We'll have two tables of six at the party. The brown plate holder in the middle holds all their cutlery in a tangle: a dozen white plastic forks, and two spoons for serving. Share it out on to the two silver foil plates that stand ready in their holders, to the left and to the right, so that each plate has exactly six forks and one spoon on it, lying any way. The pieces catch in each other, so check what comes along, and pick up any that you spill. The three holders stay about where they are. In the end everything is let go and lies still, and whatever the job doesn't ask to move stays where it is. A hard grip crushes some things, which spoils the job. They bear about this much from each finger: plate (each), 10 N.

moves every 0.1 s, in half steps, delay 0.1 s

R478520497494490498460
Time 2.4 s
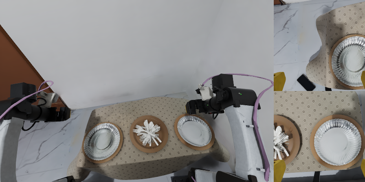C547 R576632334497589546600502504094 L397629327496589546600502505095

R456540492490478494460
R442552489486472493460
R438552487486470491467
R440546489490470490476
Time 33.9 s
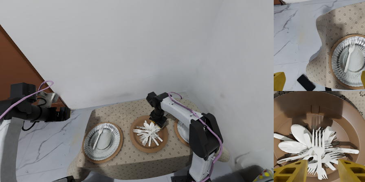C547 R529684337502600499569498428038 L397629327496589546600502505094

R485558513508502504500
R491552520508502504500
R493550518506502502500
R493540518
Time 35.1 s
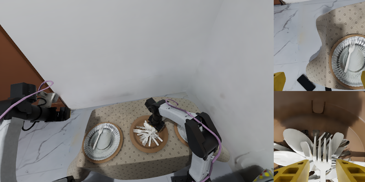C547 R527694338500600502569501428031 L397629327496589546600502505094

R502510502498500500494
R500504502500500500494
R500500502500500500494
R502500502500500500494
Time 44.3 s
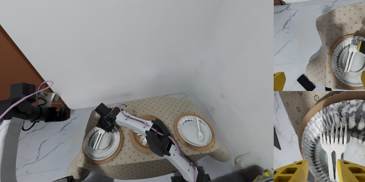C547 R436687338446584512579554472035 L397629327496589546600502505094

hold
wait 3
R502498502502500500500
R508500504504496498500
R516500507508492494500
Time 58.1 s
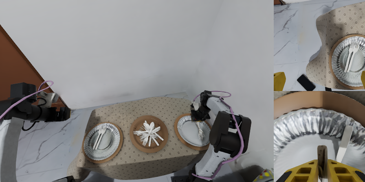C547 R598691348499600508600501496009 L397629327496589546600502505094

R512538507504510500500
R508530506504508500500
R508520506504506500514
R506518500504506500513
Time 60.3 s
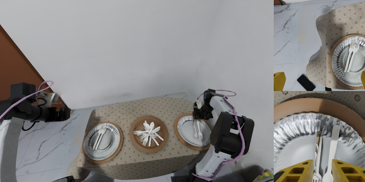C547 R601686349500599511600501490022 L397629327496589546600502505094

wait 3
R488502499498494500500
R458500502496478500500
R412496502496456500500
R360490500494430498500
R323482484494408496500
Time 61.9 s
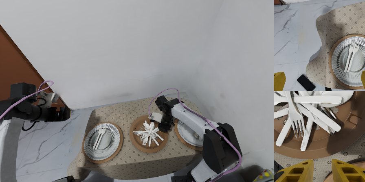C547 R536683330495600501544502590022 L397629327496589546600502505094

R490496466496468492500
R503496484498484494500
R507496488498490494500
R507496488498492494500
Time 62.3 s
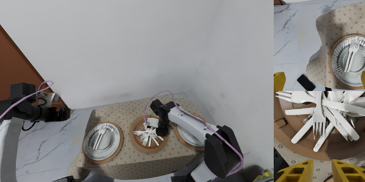C547 R532682325496600499529502596022 L397629327496589546600502505094

R506496490498492494500
R506496490498494494500
R504496490498494496500
R502496494
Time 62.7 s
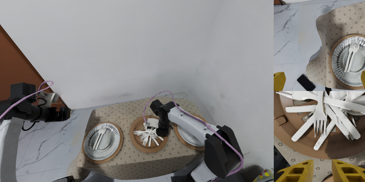C547 R533682324498600498527502596022 L397629327496589546600502505094

R502498496
hold
hold
hold
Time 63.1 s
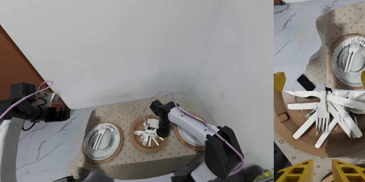C547 R533682324499600498526502597022 L397629327496589546600502505094

R484526503500506500509
R470552507500510500509
R458576510500516500505
R465566514500516500500
R479560517502514502500
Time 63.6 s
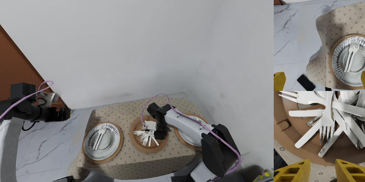C547 R529689322500600496527504596031 L397629327496589546600502505094

R487550517506510504500
R491552516504508502500
R493552514502506502500
R493542514502506502500
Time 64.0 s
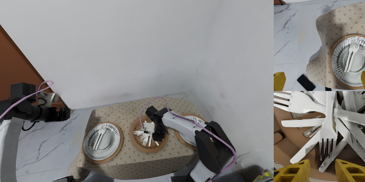C547 R529695323499600498529502596031 L397629327496589546600502505094

R493532512
R493522512
R496520510
R498518506498506500495
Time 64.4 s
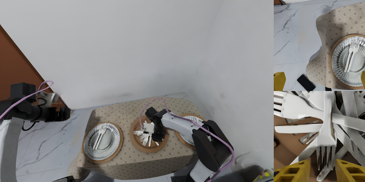C547 R528697324498600499530501596031 L397629327496589546600502505094

R500518504498506500495
R500518504498506500494
R500518504498504500494
R500514504498504500494
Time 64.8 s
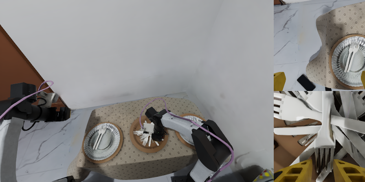C547 R528698324498600499530501595023 L397629327496589546600502505094

R500508504498504500494
R498502502500502500494
R498502502500500500495
R498500502500500500495
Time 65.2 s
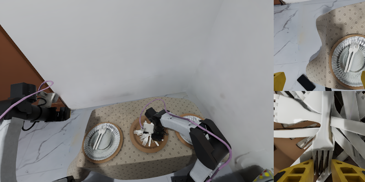C547 R528699324499600499531502595020 L397629327496589546600502505094

R518494495500500500507
R538488490
R557484482
R569476477
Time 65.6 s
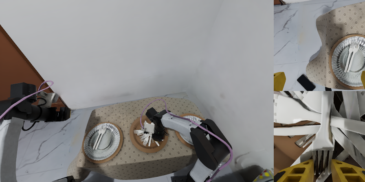C547 R531699324498600498533502594020 L397629327496589546600502505094

R561454477
R551432478500494500500
R533408481500486500500
R519390485500478498500
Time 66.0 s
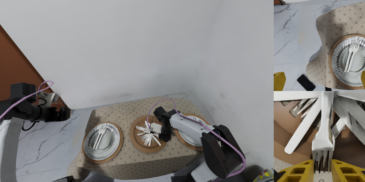C547 R540693321498600498534502594020 L397629327496589546600502505094

R506412490500478500500
R507444488500484498500
R511474480496490498500
R509482482496492498500
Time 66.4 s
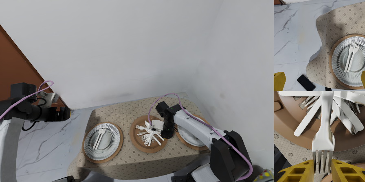C547 R539684322498600499528502596020 L397629327496589546600502505094

R506482490500494498500
R504482492
R504482496
R502484502
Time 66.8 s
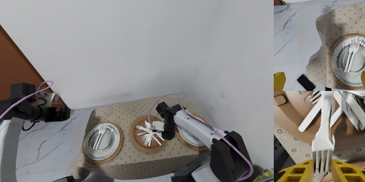C547 R540683320499600497527503596020 L397629327496589546600502505094

R500490504
R500498502
hold
hold
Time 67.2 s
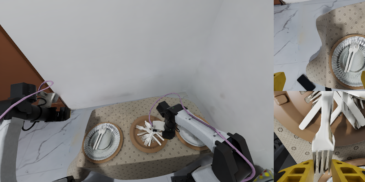C547 R541681320499600498526502597020 L397629327496589546600502505094

R524504499500516502500
R546506500500530502500
R566510497502544502500
R570514493500550502500
R568516493500550502500
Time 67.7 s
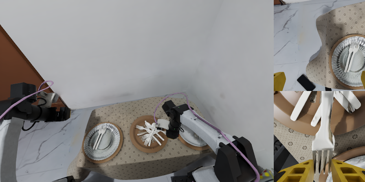C547 R548681321498600500539501592020 L397629327496589546600502505094

R566514497502550504500
R566516497502550504500
R564516499504552504500
R564516499504552504500
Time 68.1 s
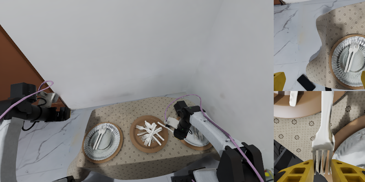C547 R561682320498600501561500579020 L397629327496589546600502505094

R562516499504550504500
R564516499504550504500
R562516501504550504500
R562516501504550506500
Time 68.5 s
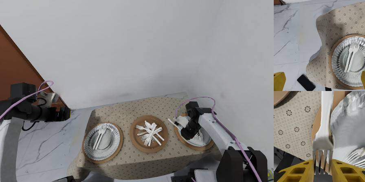C547 R574683320499600503582499558020 L397629327496589546600502505094

R562516501504550506500
R562520501504550506500
R560524501502550506500
R558536503502550508500
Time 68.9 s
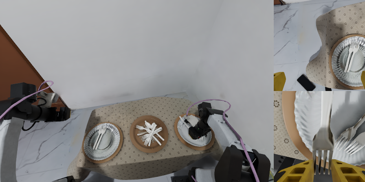C547 R584683319500600506593498537020 L397629327496589546600502505094

R556544504502552508500
R548556506504552508500
R538568508504552506500
R522568507504536506500
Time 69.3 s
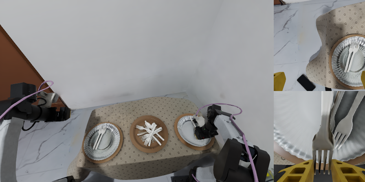C547 R594688318500600506599500513020 L397629327496589546600502505094

R512564511504524504500
R503548512506512504500
R501538512506508504500
R500528508504506504514
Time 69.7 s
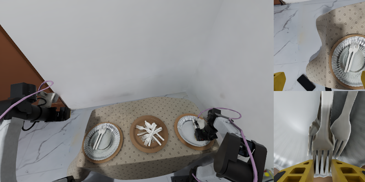C547 R597695318500600506600500502020 L397629327496589546600502505094

R498526506502506504513
R496478502502506504508
R494432500500506506500
R494434500500506504500
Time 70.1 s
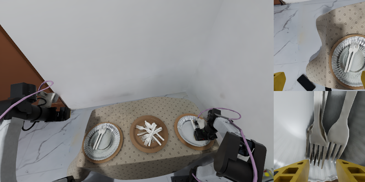C547 R597694319500600506600500502033 L397629327496589546600502505094

R496452502502504504500
R488492489498504506500
R489508487494504508500
R492508496498504506500
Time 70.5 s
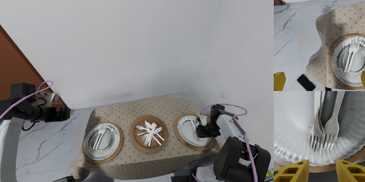C547 R597687320501600508600499501033 L397629327496589546600502505094

R494506500500504506500
R494506500500504504500
R496506500
R498506500
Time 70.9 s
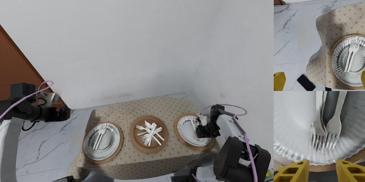C547 R597687320499600508600501500033 L397629327496589546600502505094

R498506500
R498506498
R500506498
hold
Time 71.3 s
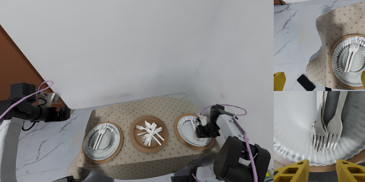C547 R596687319499600508600502499033 L397629327496589546600502505094

hold
hold
hold
hold
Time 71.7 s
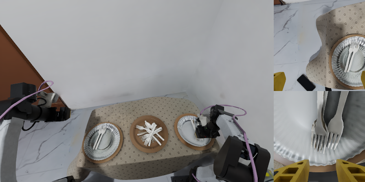C547 R596688319498600507600502499033 L397629327496589546600502505094

R500498504
R494498508500502500500
R487494517500506502500
R477490529500510502500
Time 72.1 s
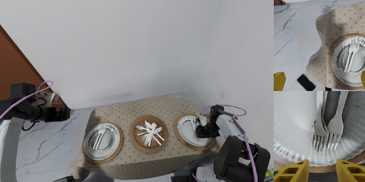C547 R596688319498600507600502498033 L397629327496589546600502505094

R466484543500512502500
R456478554500516502500
R447476558500522502500
R437476557498526502500
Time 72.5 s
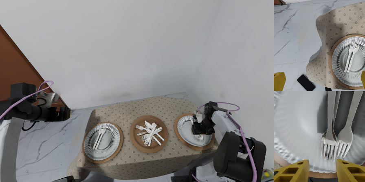C547 R591687325498600506600503494033 L397629327496589546600502505094

R428476555498530502500
R420476555496534502500
R412476552496536502500
R404478548496538500500
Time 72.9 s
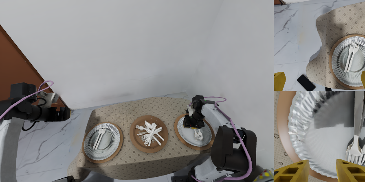C547 R577685336497600505598504482033 L397629327496589546600502505094

R398478542496538500500
R394480535494540498500
R395480529494540498500
R395482521494540496500
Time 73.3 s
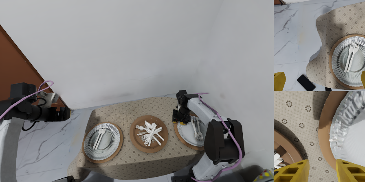C547 R559684343497600504595505468033 L397629327496589546600502505094

R395484511496538496500
R400484506496538496500
R408486500496536496500
R418488498496532496500
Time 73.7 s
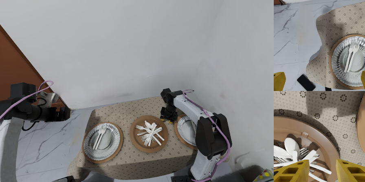C547 R543683345497600502590504457033 L397629327496589546600502505094

R428490495498528494500
R440490491498524494500
R454490492498520494500
R472490497500516494500
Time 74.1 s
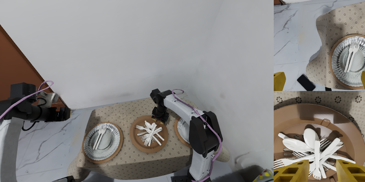C547 R530682344498600501584502446033 L397629327496589546600502505094

R488490499500510494500
R496490500500506494500
R500490500
R500492500
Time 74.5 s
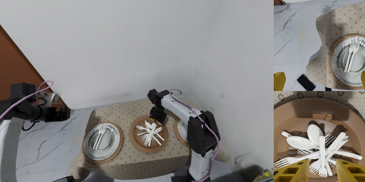C547 R529682343498600501582502442033 L397629327496589546600502505094

R500492500
R498492500
R500492502
R502496502
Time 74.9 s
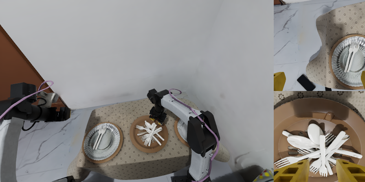C547 R529682343499600501581501442033 L397629327496589546600502505094

hold
hold
hold
hold
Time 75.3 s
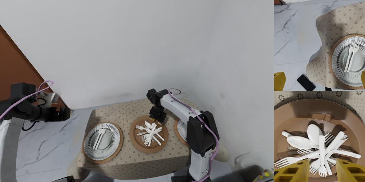C547 R529681343501600501582500442033 L397629327496589546600502505094

hold
hold
R492528492502498502495
R489556485502498502495
R487570479
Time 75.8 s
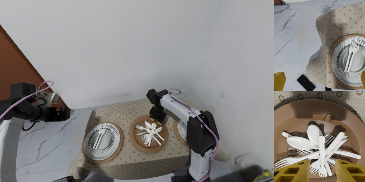C547 R529685342501600500582499443028 L397629327496589546600502505094

R488562489
R490550506508500504500
R491544512508502504500
R494544508
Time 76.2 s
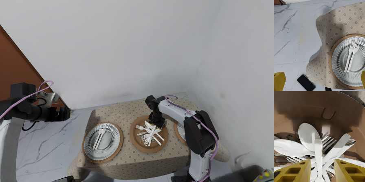C547 R528693340501600500582499443028 L397629327496589546600502505094

R496536504
R498528502
R498516502
R500512500
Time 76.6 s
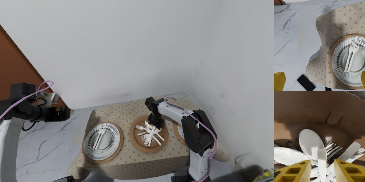C547 R527696341501600501582500443028 L397629327496589546600502505094

R502512496500500500495
R502512494498500500495
R502512494498500500494
R502510494498500500494
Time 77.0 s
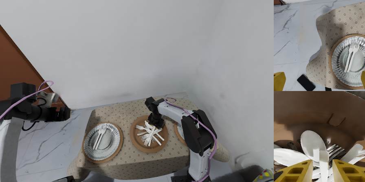C547 R527697341500600502582501443023 L397629327496589546600502505094

R500506496500500500494
R500502498500500500494
R500500500500500500494
R498498500500500500495
